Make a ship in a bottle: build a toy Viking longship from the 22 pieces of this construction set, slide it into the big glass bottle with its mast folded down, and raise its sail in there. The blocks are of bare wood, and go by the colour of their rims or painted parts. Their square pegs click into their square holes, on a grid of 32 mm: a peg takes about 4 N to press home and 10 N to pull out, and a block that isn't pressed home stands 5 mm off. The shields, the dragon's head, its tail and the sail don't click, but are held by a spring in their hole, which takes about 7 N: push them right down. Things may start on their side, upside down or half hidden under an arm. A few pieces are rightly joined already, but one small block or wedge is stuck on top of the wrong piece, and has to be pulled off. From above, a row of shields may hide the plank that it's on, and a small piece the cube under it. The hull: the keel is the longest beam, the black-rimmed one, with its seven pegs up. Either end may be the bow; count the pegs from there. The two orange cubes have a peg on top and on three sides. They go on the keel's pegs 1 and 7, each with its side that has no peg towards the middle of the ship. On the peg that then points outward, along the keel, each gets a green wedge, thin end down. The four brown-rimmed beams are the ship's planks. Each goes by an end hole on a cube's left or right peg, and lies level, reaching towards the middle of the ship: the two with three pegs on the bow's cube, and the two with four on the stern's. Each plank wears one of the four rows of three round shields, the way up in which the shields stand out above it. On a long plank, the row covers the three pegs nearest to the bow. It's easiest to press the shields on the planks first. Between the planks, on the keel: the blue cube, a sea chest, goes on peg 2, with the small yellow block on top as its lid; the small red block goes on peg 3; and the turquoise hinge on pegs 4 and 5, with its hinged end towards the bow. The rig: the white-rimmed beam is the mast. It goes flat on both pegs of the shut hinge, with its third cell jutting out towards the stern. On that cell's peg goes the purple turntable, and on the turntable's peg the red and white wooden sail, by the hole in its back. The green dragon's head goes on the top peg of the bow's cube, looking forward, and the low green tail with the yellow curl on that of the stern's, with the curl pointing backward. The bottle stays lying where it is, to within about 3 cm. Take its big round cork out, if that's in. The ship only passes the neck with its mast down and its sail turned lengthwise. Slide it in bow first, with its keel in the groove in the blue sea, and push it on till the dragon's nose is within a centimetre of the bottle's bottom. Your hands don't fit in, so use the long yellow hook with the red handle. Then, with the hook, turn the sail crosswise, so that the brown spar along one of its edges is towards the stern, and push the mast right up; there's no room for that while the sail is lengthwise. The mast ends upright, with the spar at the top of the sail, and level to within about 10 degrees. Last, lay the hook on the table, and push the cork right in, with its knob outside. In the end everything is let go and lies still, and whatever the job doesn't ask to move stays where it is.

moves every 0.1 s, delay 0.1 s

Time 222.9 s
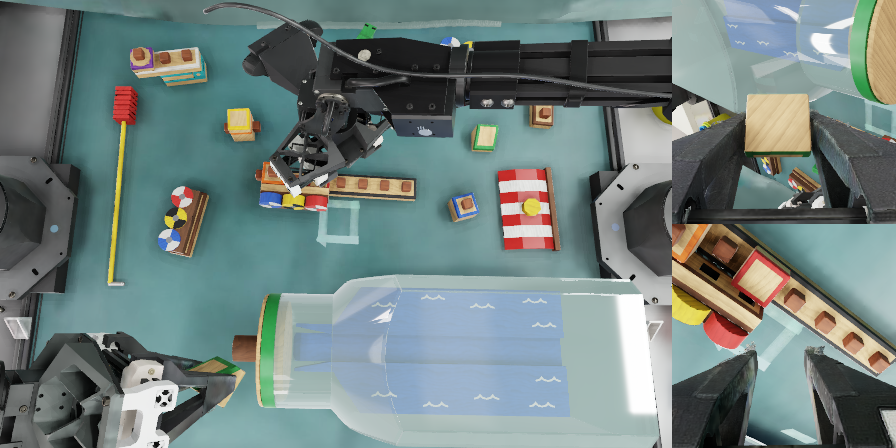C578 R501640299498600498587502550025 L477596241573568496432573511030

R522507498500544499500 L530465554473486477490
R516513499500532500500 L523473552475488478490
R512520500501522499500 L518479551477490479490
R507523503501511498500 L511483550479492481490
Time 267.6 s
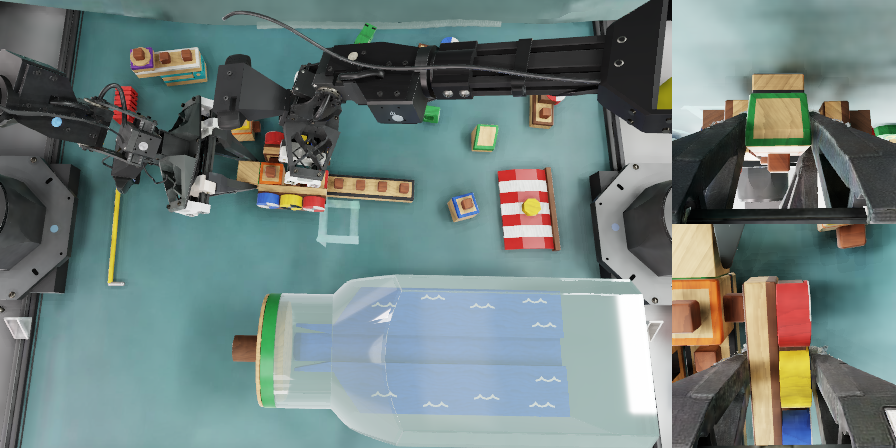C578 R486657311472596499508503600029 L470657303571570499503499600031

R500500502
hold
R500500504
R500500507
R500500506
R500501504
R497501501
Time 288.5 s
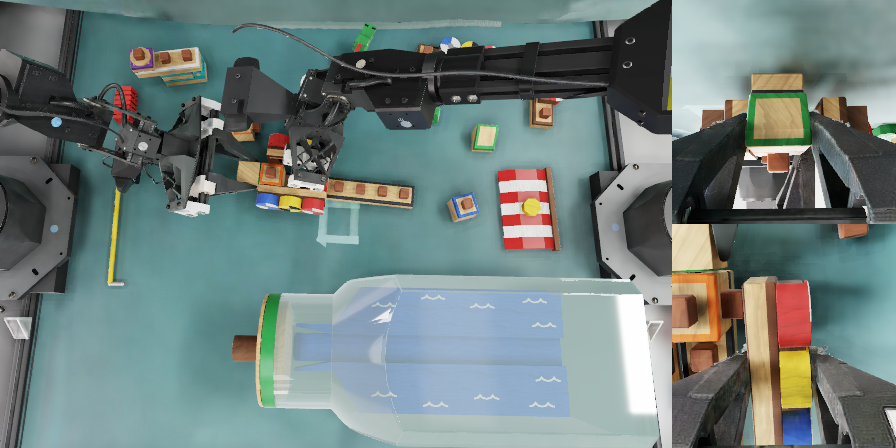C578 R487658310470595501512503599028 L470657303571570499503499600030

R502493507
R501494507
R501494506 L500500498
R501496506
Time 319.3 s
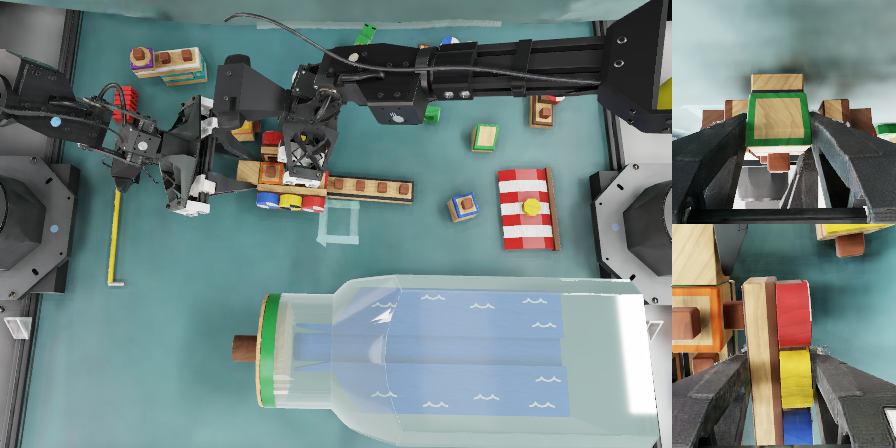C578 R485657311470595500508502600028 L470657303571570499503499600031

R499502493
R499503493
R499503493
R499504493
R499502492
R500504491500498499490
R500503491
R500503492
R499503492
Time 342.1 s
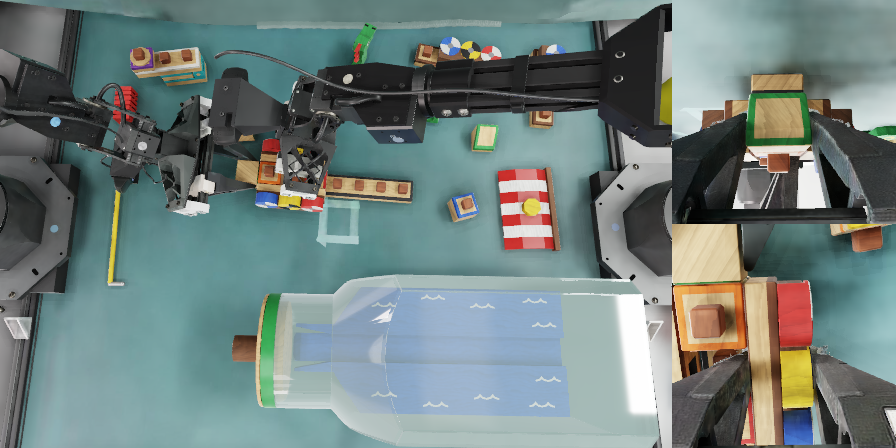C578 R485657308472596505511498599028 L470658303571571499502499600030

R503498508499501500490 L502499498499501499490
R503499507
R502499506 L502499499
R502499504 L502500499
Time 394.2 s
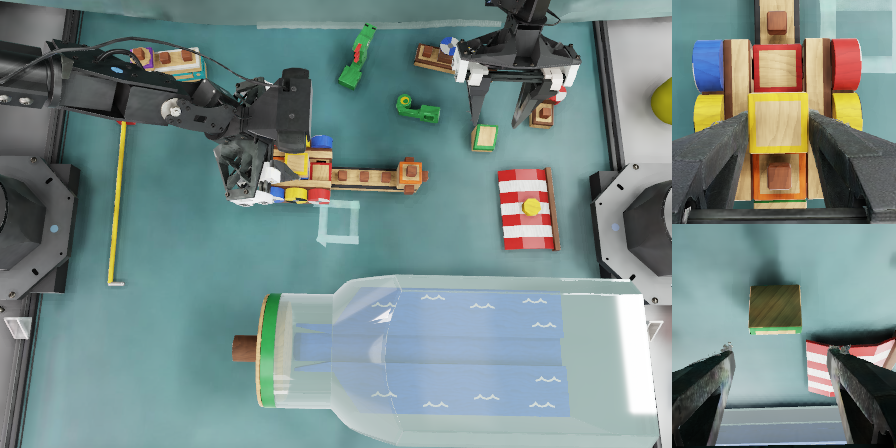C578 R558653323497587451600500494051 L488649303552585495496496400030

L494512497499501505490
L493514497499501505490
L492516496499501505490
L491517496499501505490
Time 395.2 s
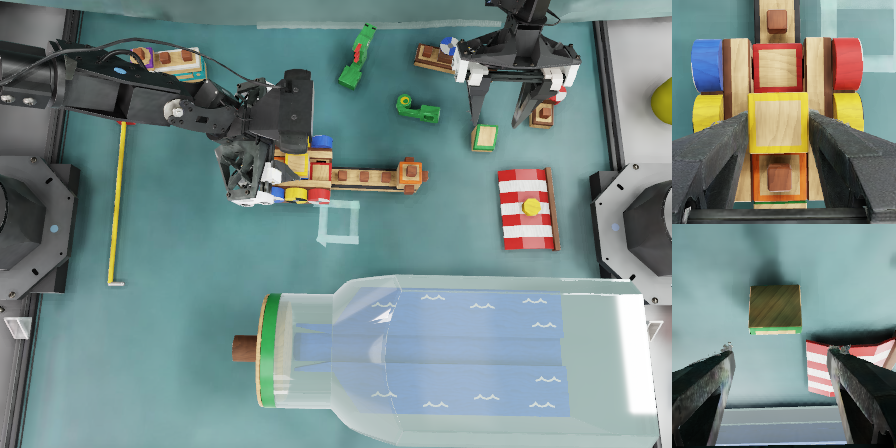C578 R558653323497587451600500494051 L488650303552585495496496400030

L481530492497502509490
L480528491497502509490
L478531490497503510490
L476533489497503511490
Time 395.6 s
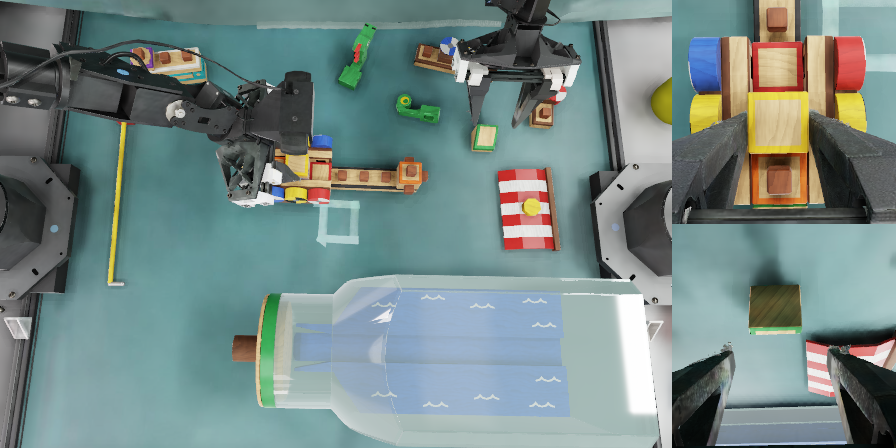C578 R558653323497587451600500494051 L488651303552585495496496400030

L500500500500500500490
hold
L498504499
L497505498
R498513496499500501500 L497504498499501502515
R497527491499499501500 L498505498500500501515
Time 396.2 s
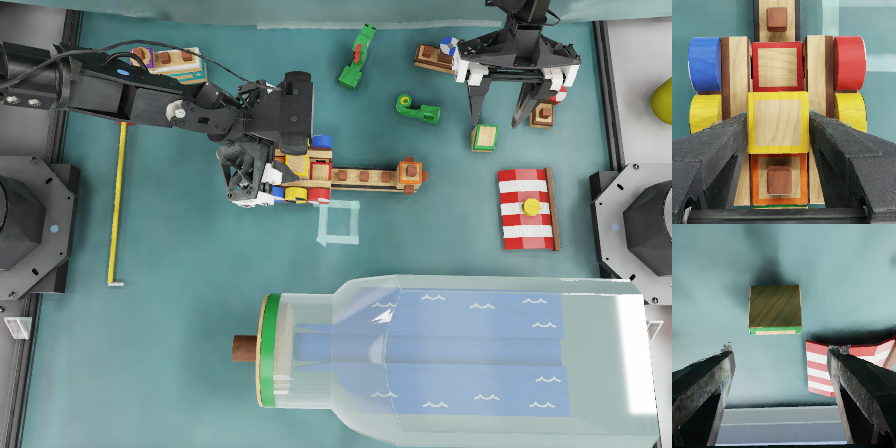C578 R557653323496587452600501494051 L488651303552585495496496400031

R499532489 L498505499500501502512
R501530488 L498503499
R501520491 L497504498
R502512492 L498503498
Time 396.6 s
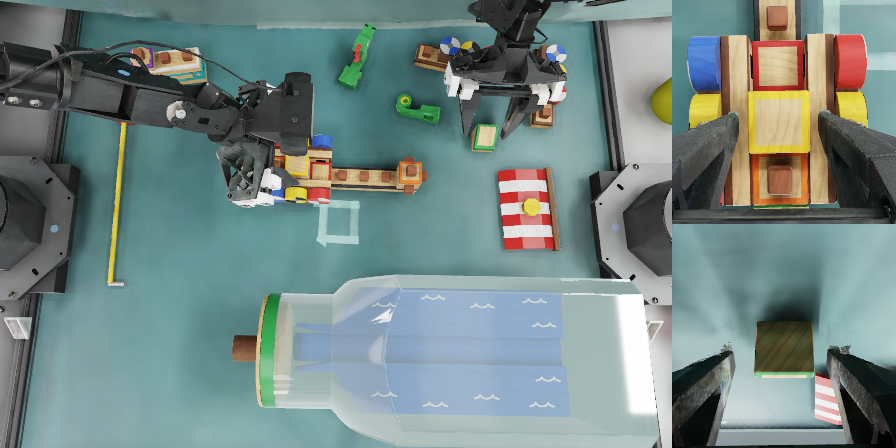C578 R556661321495588452600502494051 L487652303552585495496497400043

R502507493 L498503499
R502505494 L499502498
R503505494 L498504498
R503505494 L498504499
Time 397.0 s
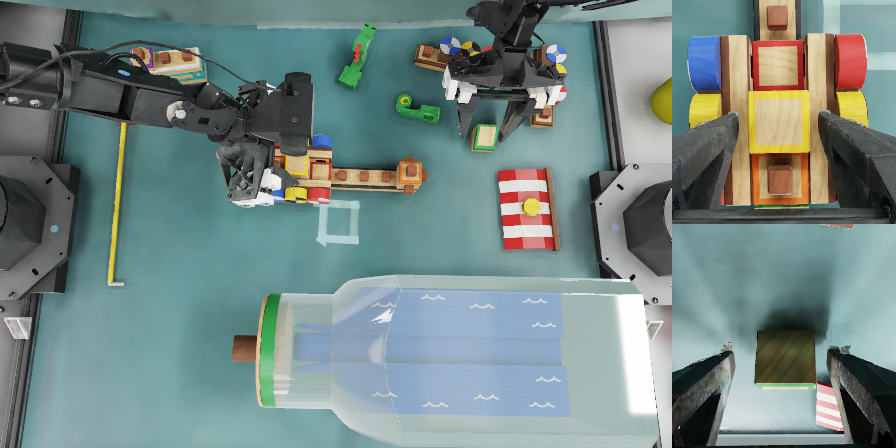C578 R556662321496587452600502494051 L487652303552585495496497400043

R502503496 L498503498
R501502497 L498504498
R501501498500500499460 L498504498
R500501499500500500460 L498504498
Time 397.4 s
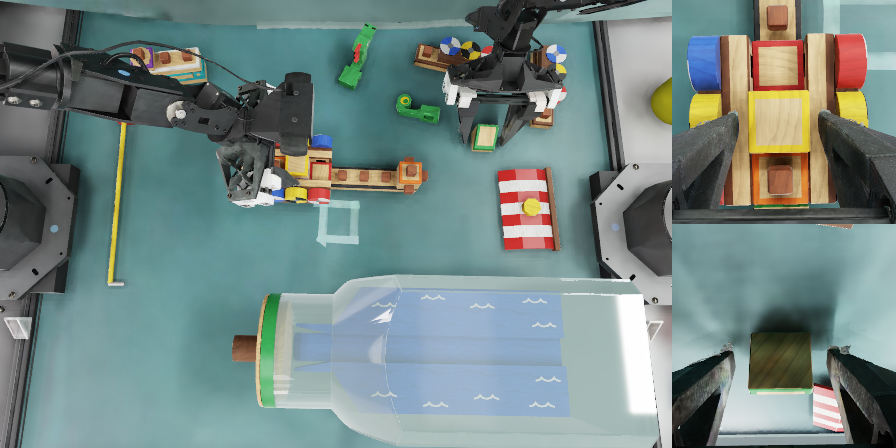C578 R557663319497587451600501495038 L487652303552585495496497400043

R500500500500500500463 L498503498
R500500500500500500471 L498503498
R500500501500500500471 L498503498
R500500500500500500471 L498504498
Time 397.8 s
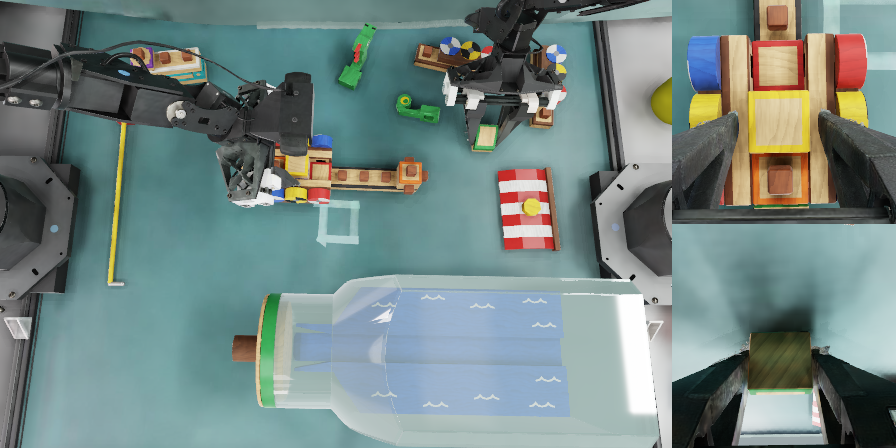C578 R557663319497587451600501495031 L487652303552585495495497400043

L499503498
L498503498
L498504498
L498504498
L499503498
L499503498
L498503498
L498503498
R500489500 L492493498499500501500
R500477500 L487483499
R499468501 L482475499492489502500
R498464502 L481469499487479501500
R499475508509496503490 L483476500481467503500
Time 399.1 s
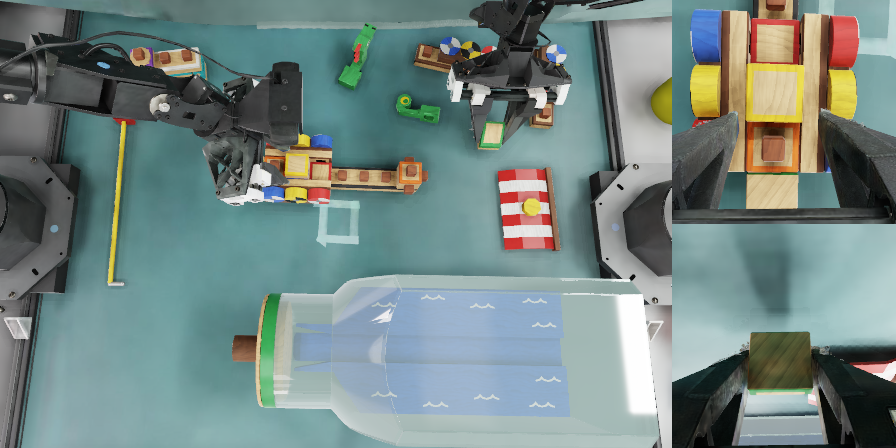C578 R557656318498586449600500495031 L482646303549587493509487401043

R501486512516491506490 L486484499477459504500
R501491519525485510490 L490492499475454505500
R502492522531480512490 L493494500475453505500
R498490528539474515490 L493496500475453505500
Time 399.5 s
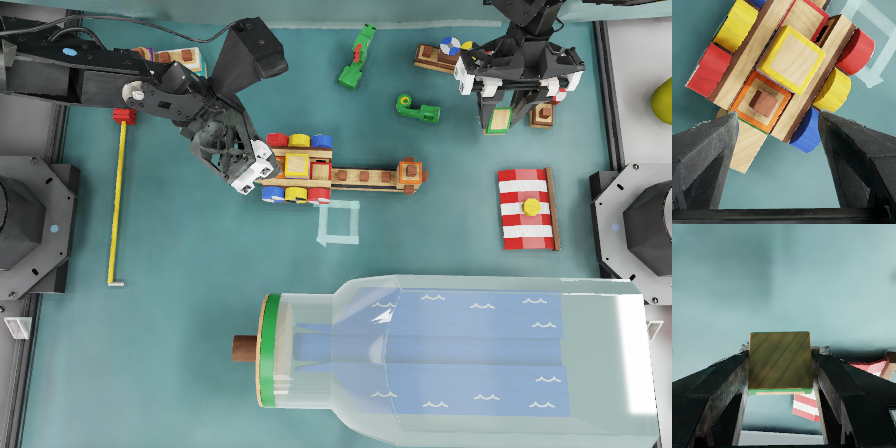C578 R558652323496594467599507508031 L478643303547588493556464425043

R495488532545469516490 L494494501476452505500
R488490530545468517490 L494494502478451505500
R483493525542467517490 L494494502479451505500
R478496514536468517490 L495493503480450504500
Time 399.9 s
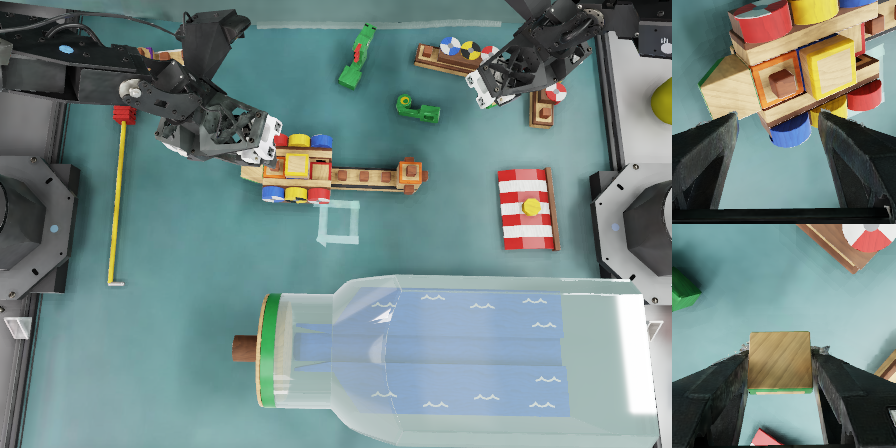C578 R556650331481597514587510548031 L475644304543590495589456488043

R475498504532468517490 L495493503480450504500
R474501490526468518490 L495493503482450505500
R473502479521468518490 L495493503483450505500
R475502465516469519490 L495493504484449504500
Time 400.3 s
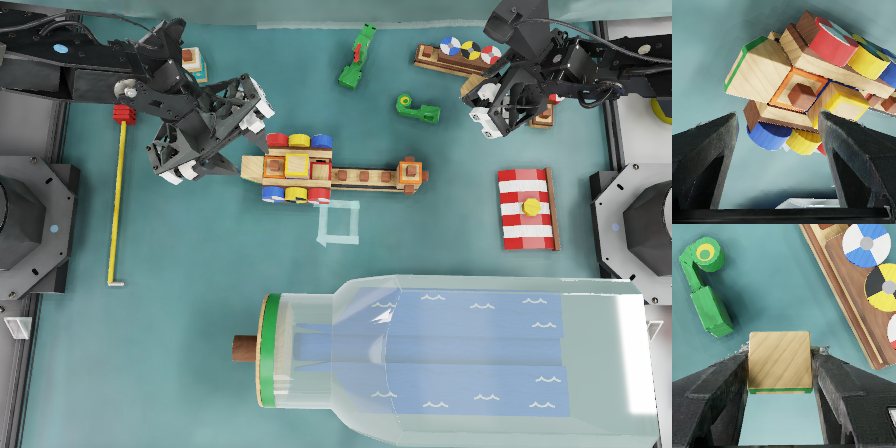C578 R548650330449579534556500583031 L471645306537593499571472565043

R478502454512468519490 L496492503484449504500
R484502442507467520490 L496492502487454503500
R489501436504468520490 L497493502489459503500
R495503444501475517490 L501498502493471502500
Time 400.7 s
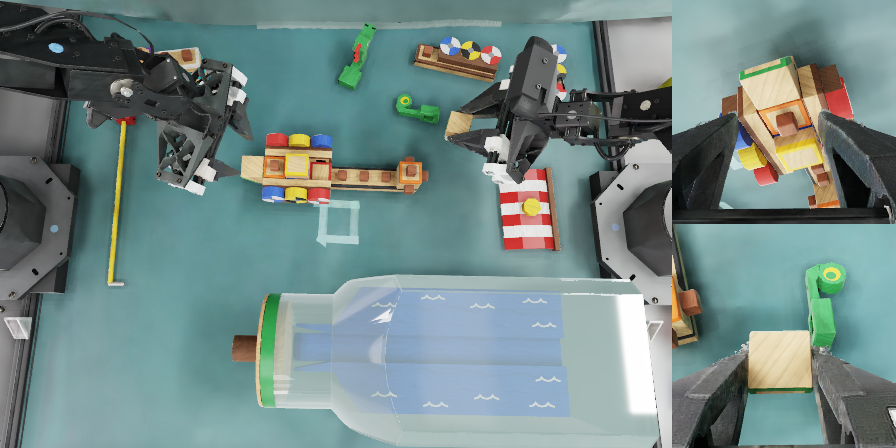C578 R542650312422560518521498598031 L468644307530595503517491598043

R499506454499481513490 L505505500495480501500
R501510474498490507490 L505510497497490500500
R502513488498496503490 L505513494499497501500
R499511495 L503513493499501501500
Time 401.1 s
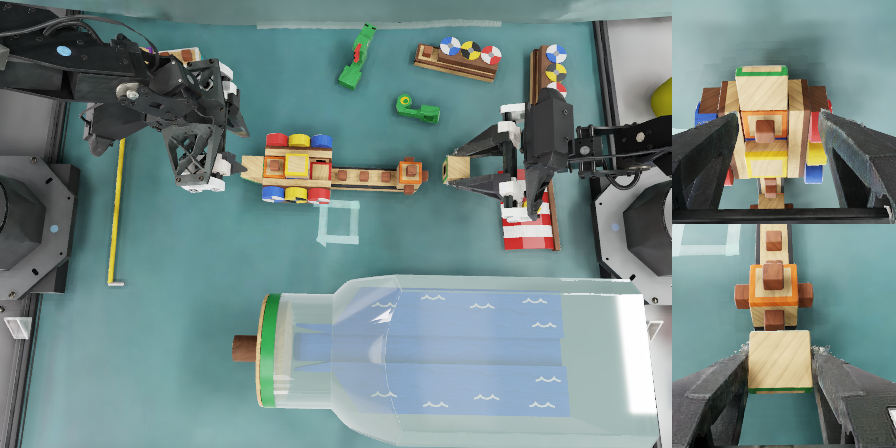C578 R542652301414551504505500600031 L468646307529595504500495600043

R497508498 L501514491
R496505498 L499510493
R495503499 L499506494
R494501501 L498503495
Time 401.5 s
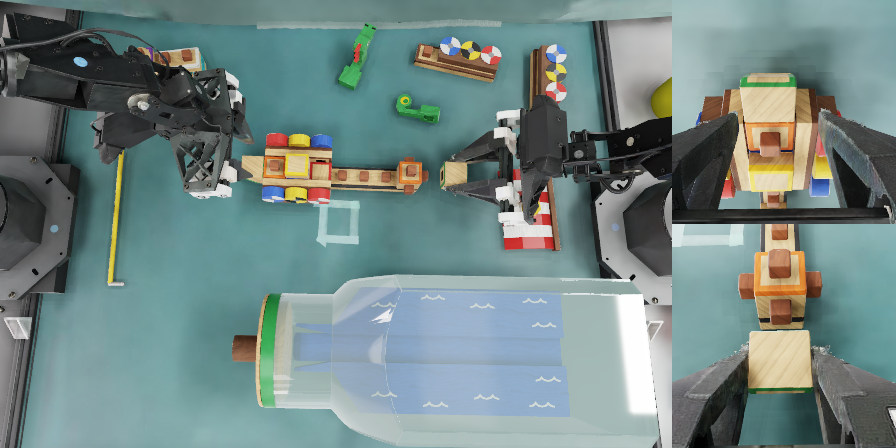C578 R541655300414551504505501600031 L469649306530595504499496600043

R496500500 L498503495
R497500500 L498503494
R498500499 L498503495
R498500500 L498502496
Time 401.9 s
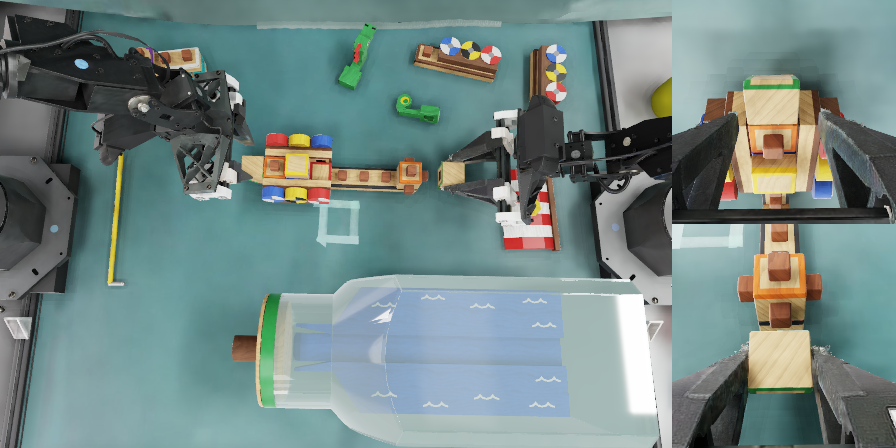C578 R541655301414551504505501600031 L469650306529596504500496600043

R498500499 L499501498
hold
hold
hold
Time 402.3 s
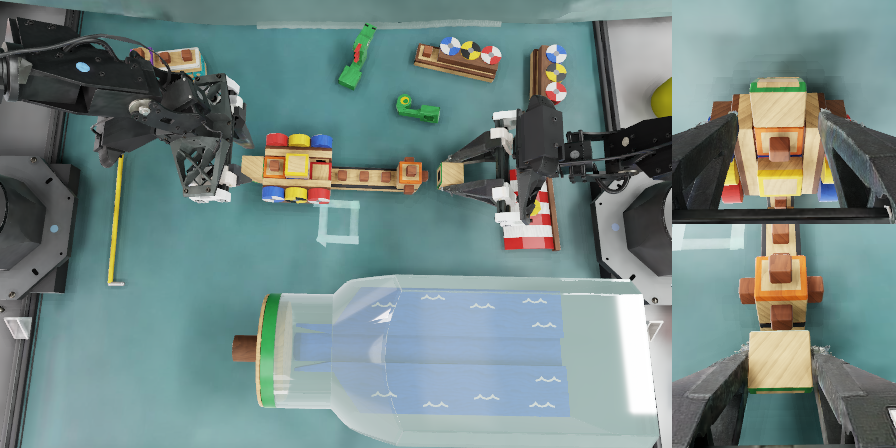C578 R540655300414551503505501600031 L469650305529596503501496600043

hold
L506501501
L512503502
L510511500499500501500
L506517500499500501500
L506517500
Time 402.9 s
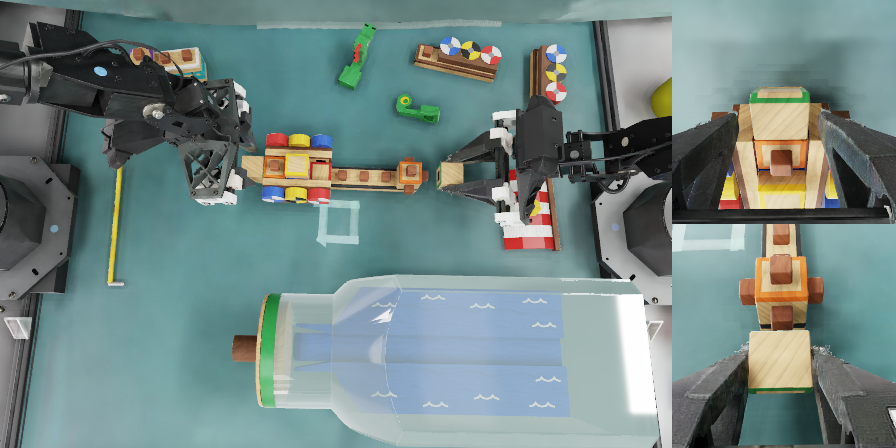C578 R540655300414551503505501600031 L470654305526597502501497600043

L507516501
L505510500
L504504500
L503500500
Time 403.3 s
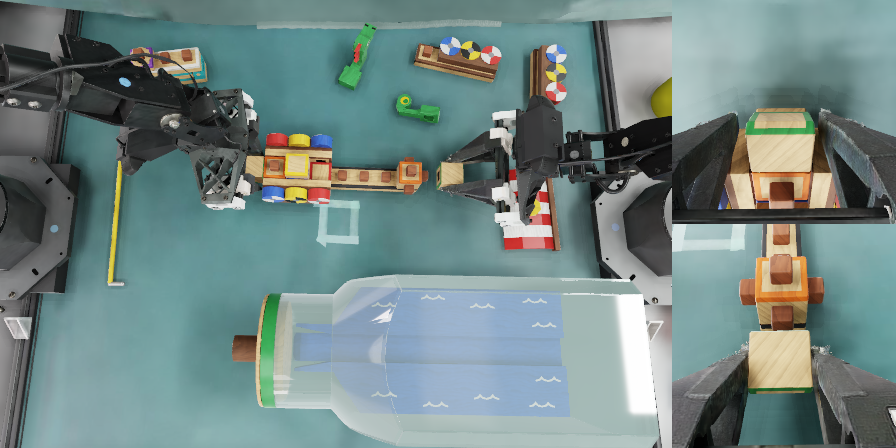C578 R540655300414551503505501600031 L471659305525597502501498600043

L502499501
L502498501
L502498501
L502498500
L502498501
L502498501500500499460
L501499501500500499460
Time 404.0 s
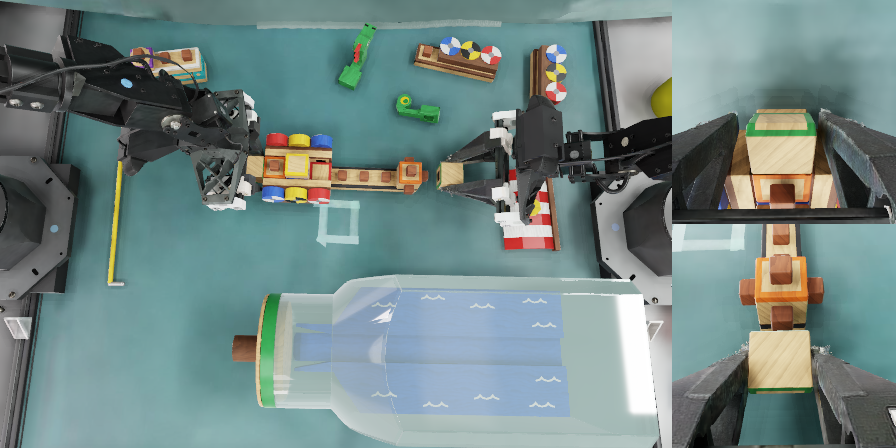C578 R540655300414551503505501600031 L471659305526597502501498600037

L501498501500500499471
L501499501500500500471
L501498501501500500471
hold
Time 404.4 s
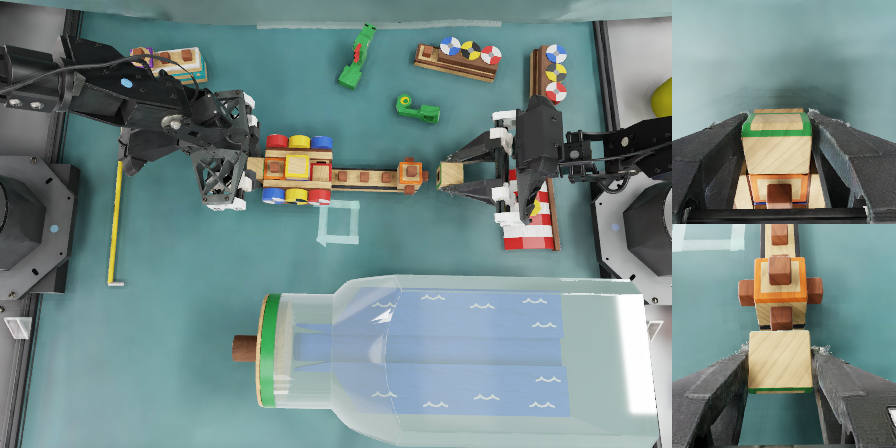C578 R540655300414551503505501600031 L472659305526597502502498600031

hold
hold
hold
hold
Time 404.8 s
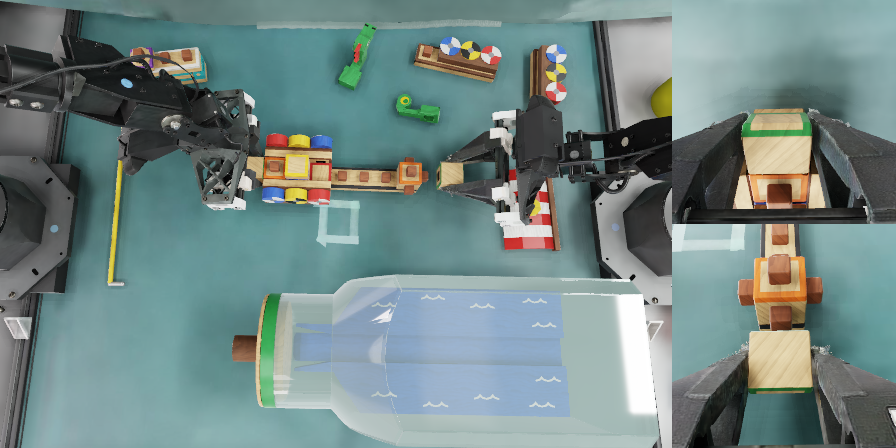C578 R540655300414551503505501600031 L471659305525597502502497600031

R497502501500499502490
R494503501500499504490
R493502502500500503490
R493501503
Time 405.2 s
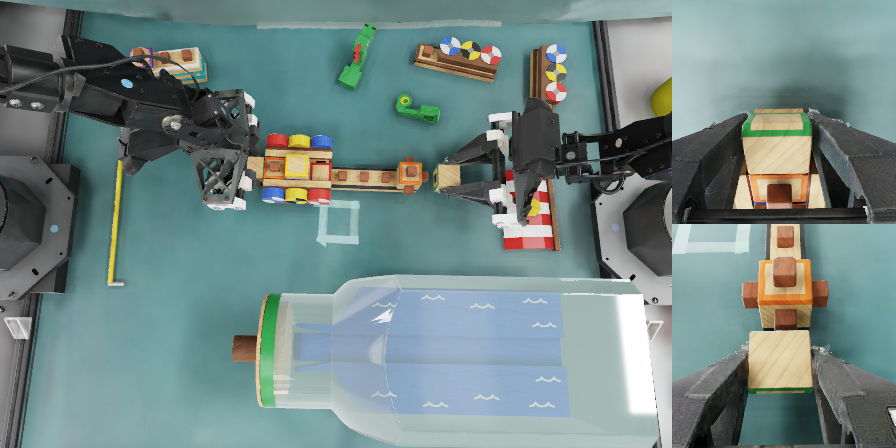C578 R539656300413549502503501600031 L472659305525597502502497600031

R496500503
hold
hold
hold
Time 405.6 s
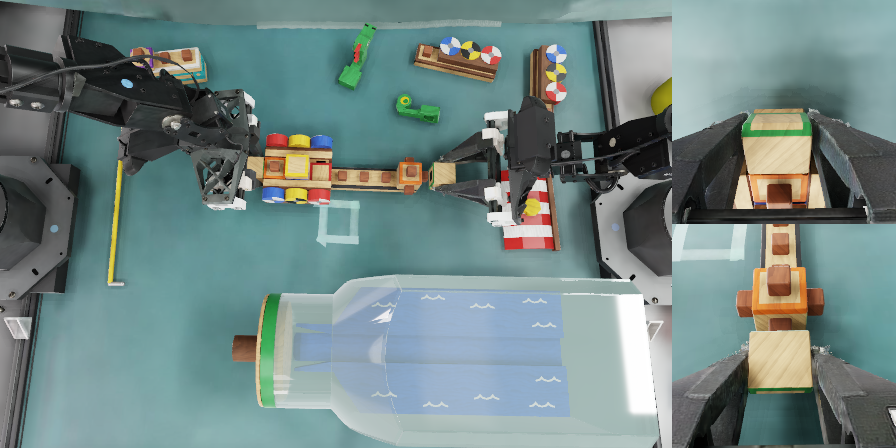C578 R538656301412548503504501600031 L472659305525597502502497600031

R498500500
R496500500
R494500500
R493500500
R495500500
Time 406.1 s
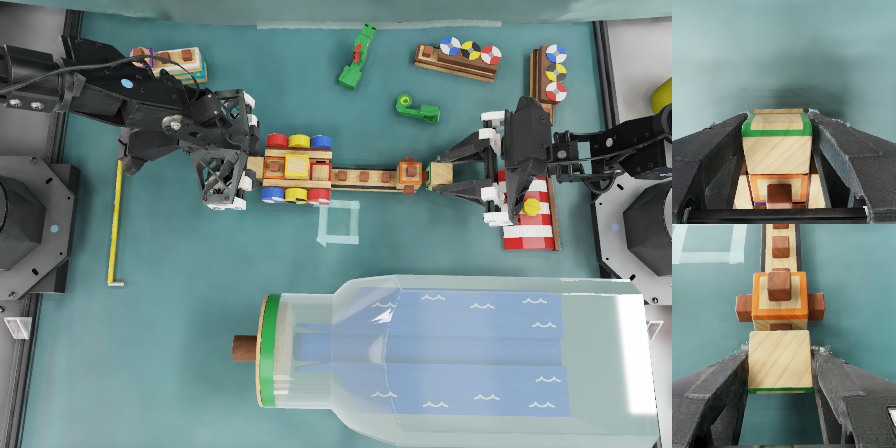C578 R537656301413548503504501600031 L471659305525597502502497600031

R495499501
R497499501
R499500501
hold
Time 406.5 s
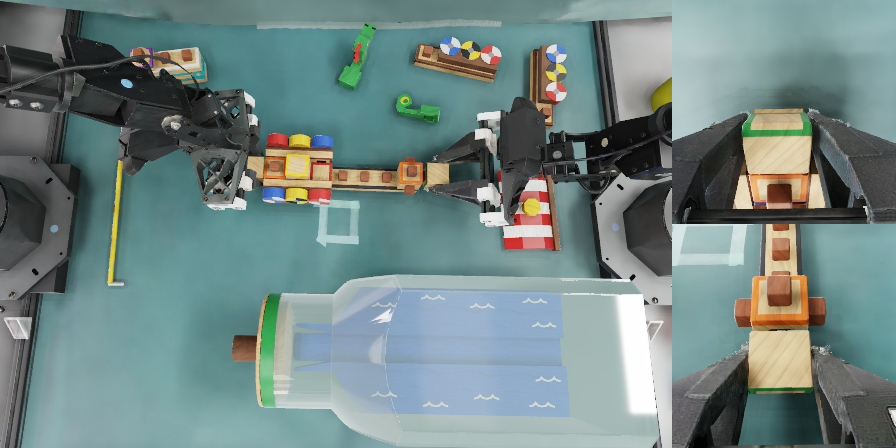C578 R536656301413549503503501600031 L472659305526597502502497600031

hold
R499500500
R500501500
hold
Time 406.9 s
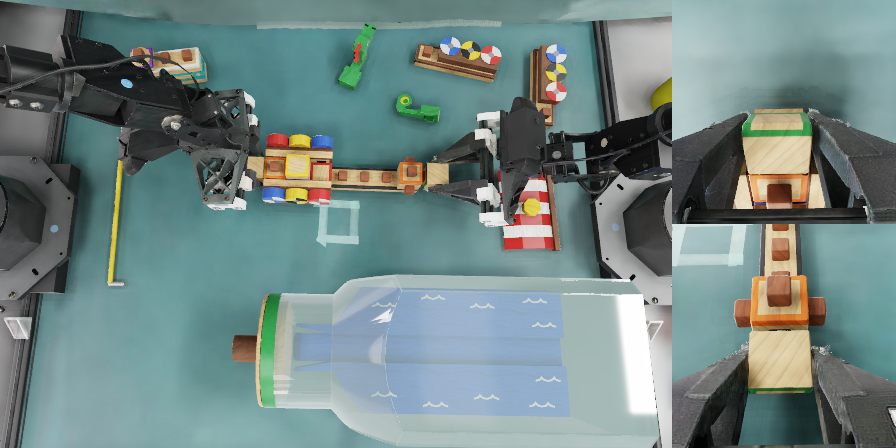C578 R536656301412548503504501600031 L472659305525597502502497600031

R500501500500500499490
R500501500
R499501500
hold
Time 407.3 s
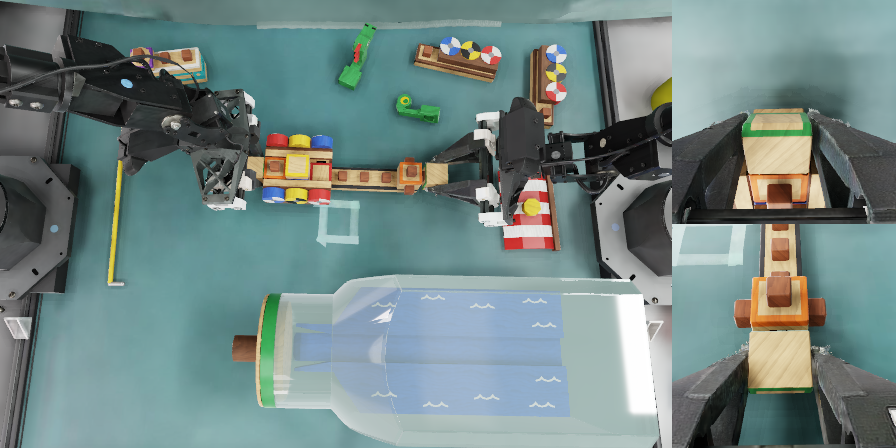C578 R535657301413548503504501600031 L472659305525597502502497600031

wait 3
R495497500500499502490 L504499500500500498490
R491494499501499505490 L508498498500500497490
R489491498501499506490 L510497498501501496490
R488490498501498506490 L511496497501501496490
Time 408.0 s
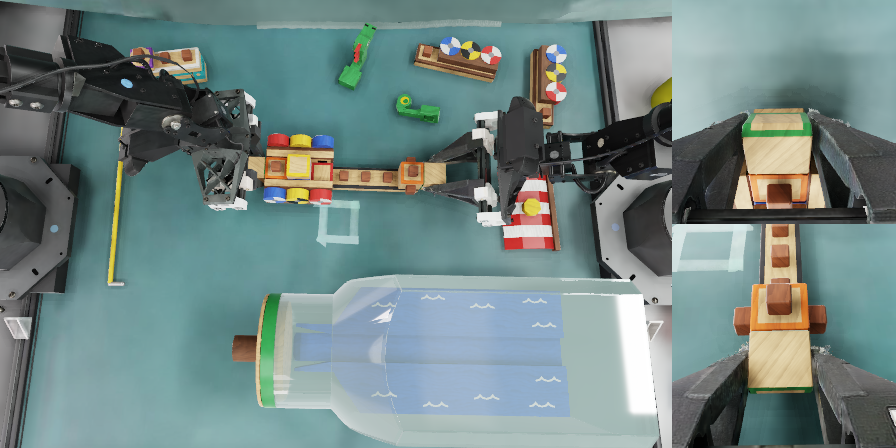C578 R535656301412547503504501600031 L472659305526596502501497600030

R489489498502498506490 L512496498501501495490
R487488498502498506490 L513495497501501495490
R488487498502498506490 L513496497501501495490
R488488498502498506490 L513496497501501495490
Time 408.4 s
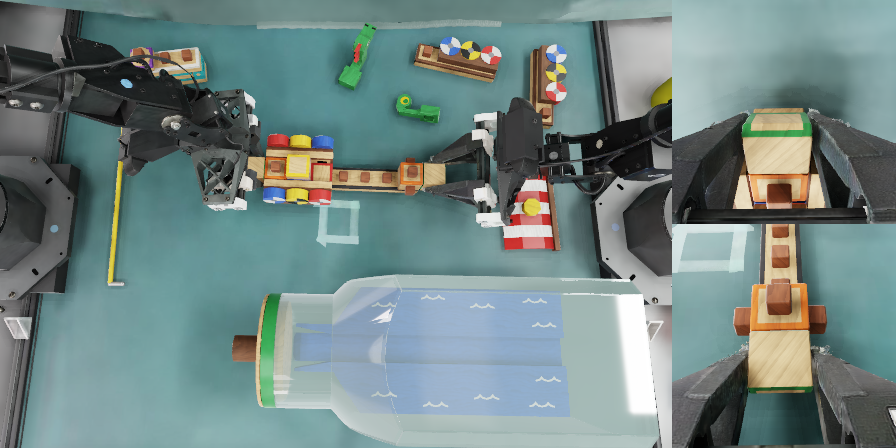C578 R534656301412547503504502600031 L472659305526596502501497600030

R493493499502498503490 L507498498501501497490
R498498500501499501490 L502500500500500499490
R502499500501500500490 L500501500500500500490
R508502500500500499490 L498501501
R508501500
R506501501
R505501500 L498501500
R504500500 L497501500
R504501500 L498501499
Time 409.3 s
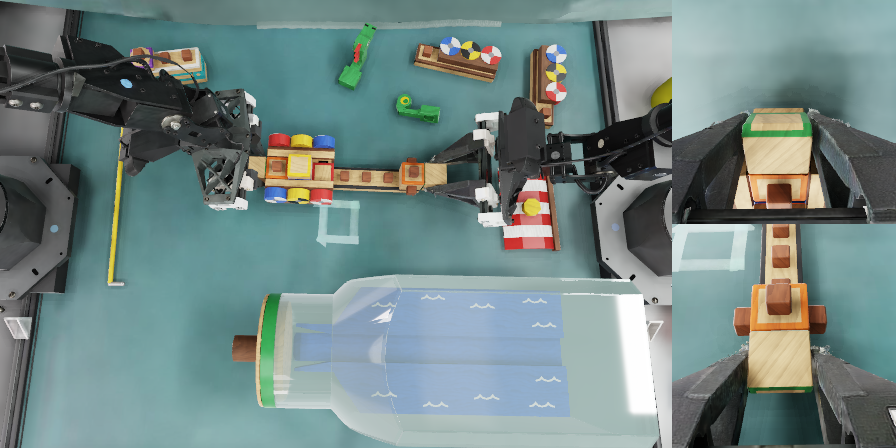C578 R535656301411546502504502600031 L472659305527596502501497600030

R504501500 L497501500
R504501500 L497502499
R503501500 L497502500
R502500500 L497502499
R502501499 L497502499
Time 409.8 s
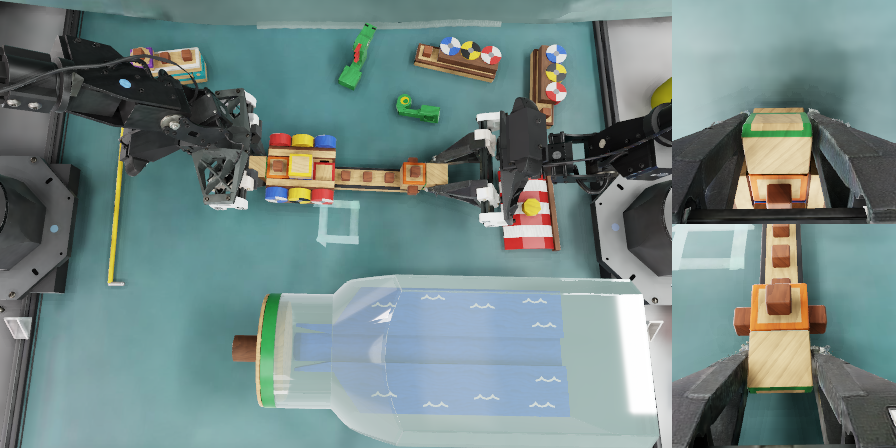C578 R535656301411546502503502600031 L473659305528596503501497600030

R502501500 L497502500
L497502499
L497502499
R501501500 L499501500
R500500501 L500501501500499499490
R500500500500500500514 L500500501500499499517
R500500500500500500514 L499501501500500500517
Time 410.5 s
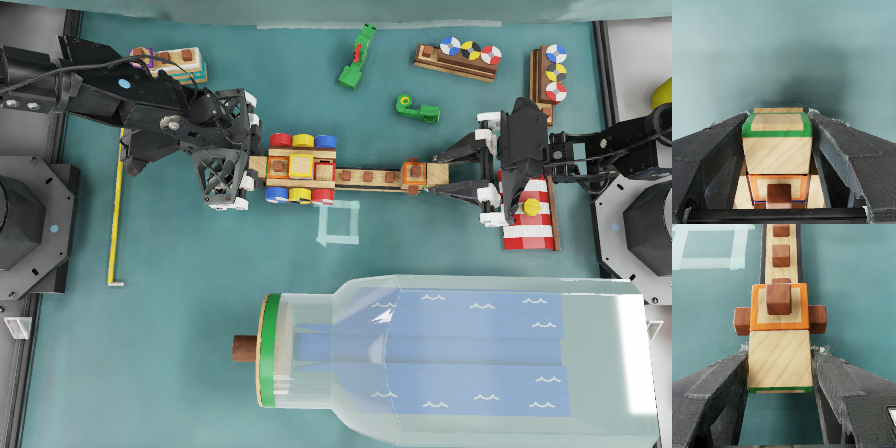C578 R536656301412547502503501600031 L473658305529596503501497600031

R499500500500500500512 L499501501500500501513
R498499501 L499502501
R497499501
R498499501
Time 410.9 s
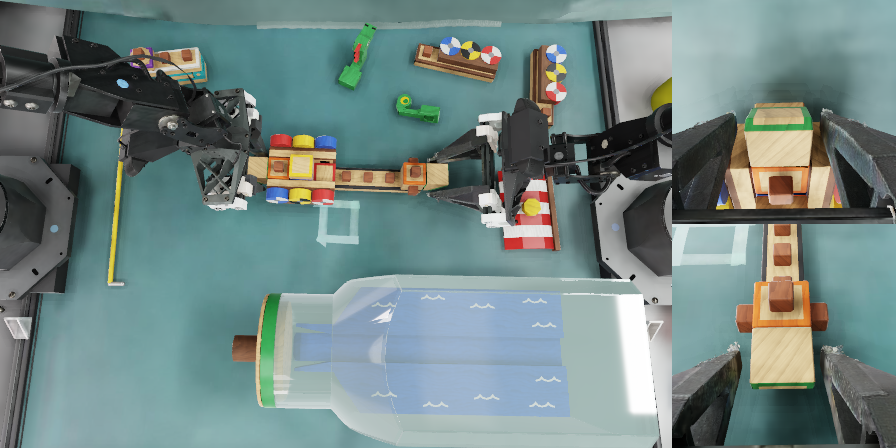C578 R536656300412547502503501600044 L473658305529596503502497600045

R498499501
R497493500 L497489501
R497486499499499501500 L493477501
R497476499 L493467502
R497472500 L492464502
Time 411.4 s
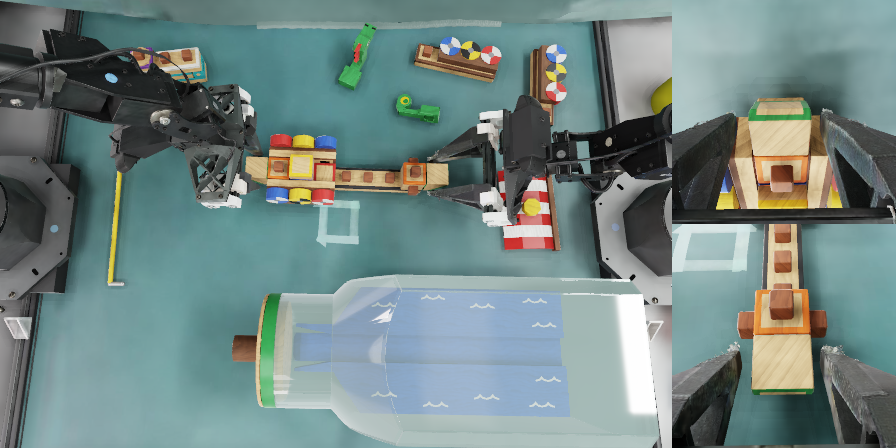C578 R536654300412547502503502600044 L471654304527596502502497600045

R498465500 L496476502
R499461501 L501486502
R503467526493515498500 L503495501
R506475552486531496500 L504495502
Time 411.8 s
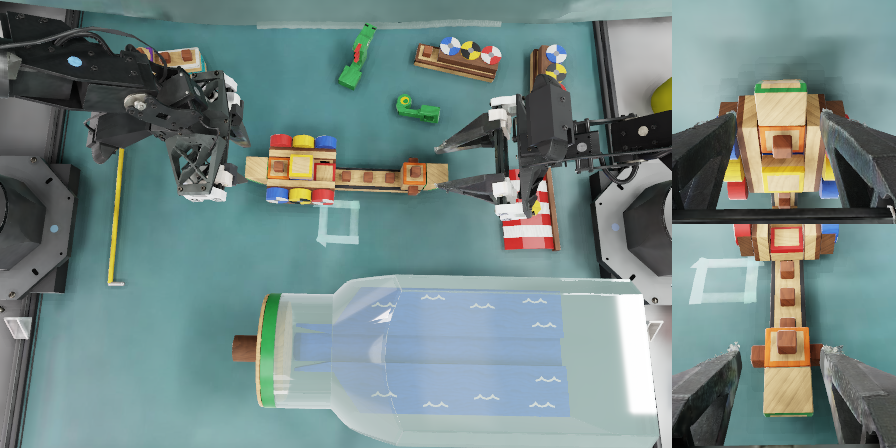C578 R536642301412547502505504600044 L468648304527596502502497600045

R515488572478545495507 L504496502
R521496578473552497507 L504496502
R529502573469554499506 L503497501
R534504566468555502500 L502498501
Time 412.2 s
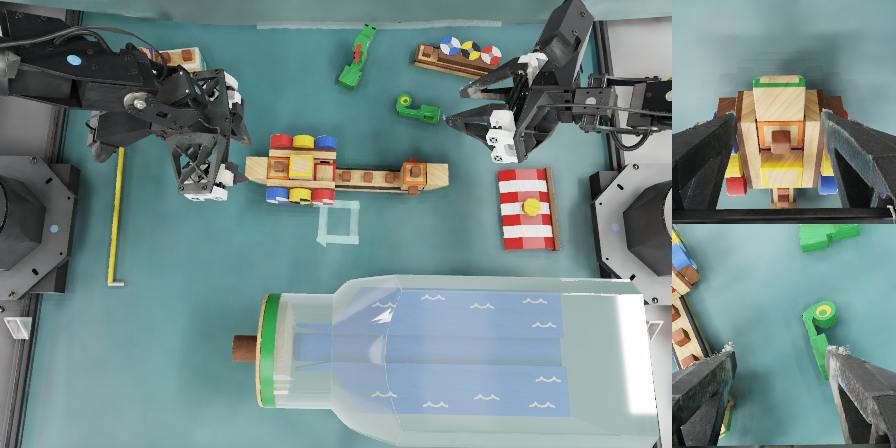C578 R544640327428559536562533571051 L469647305528596503502497600045

R537505555467554505500
R538506546466554507500
R537506535465553509500
R535506527465552511500
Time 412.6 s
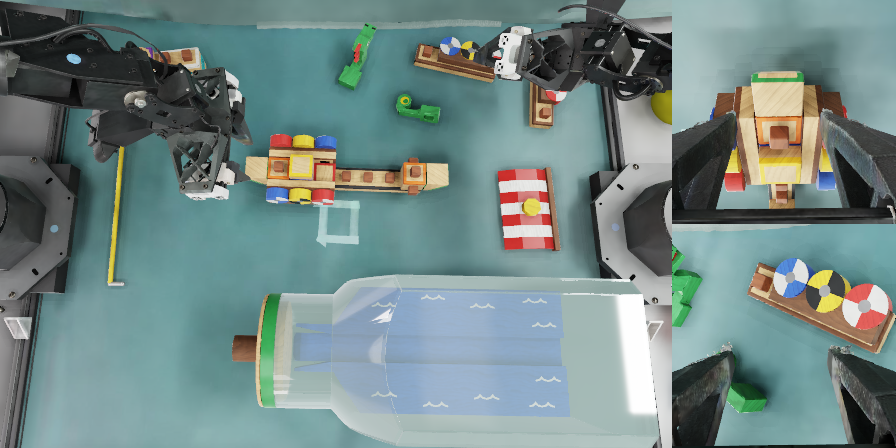C578 R557642342450572549585552509052 L469647305528596503501497600045

R531505517464551513500
R527503511464550515500
R520499506464549517500
R514495503464549518500
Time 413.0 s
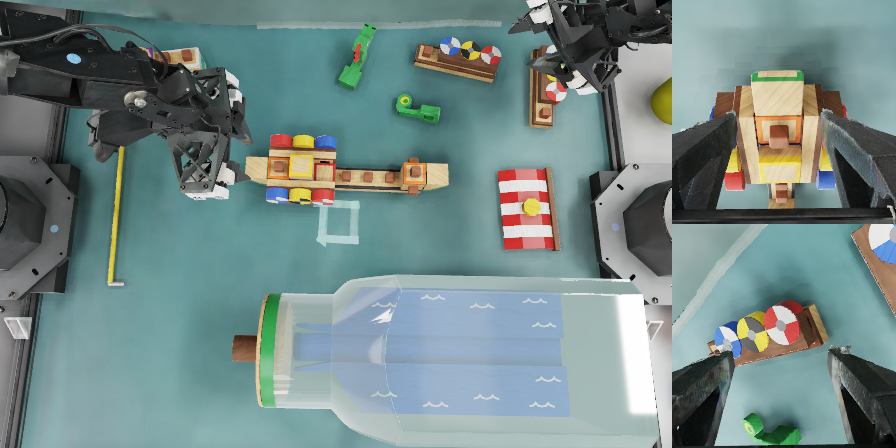C578 R570645348467585540557552436052 L469646305528596503501497600045

R506490499462547520500
R501485497462545522500
R496490498467538521500
R492497500471532519500
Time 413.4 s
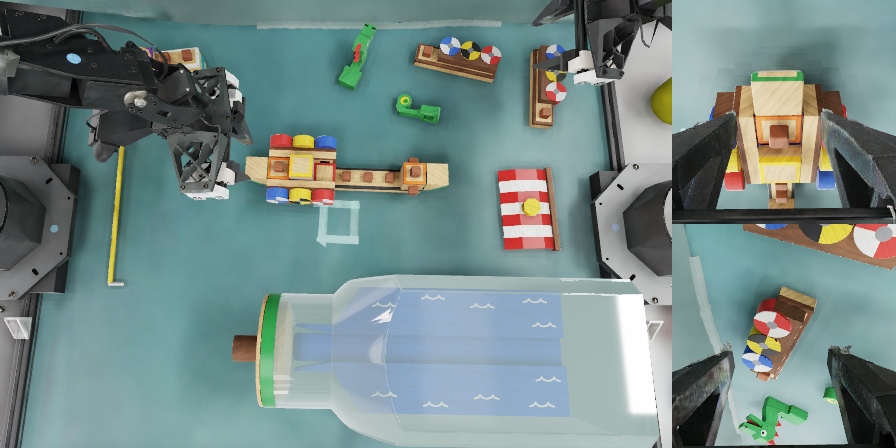C578 R574643346463591520498520402052 L469646305528596503501497600045

R490511502483519512500
R489522504492508506500
R489520506498502503500
R489513505
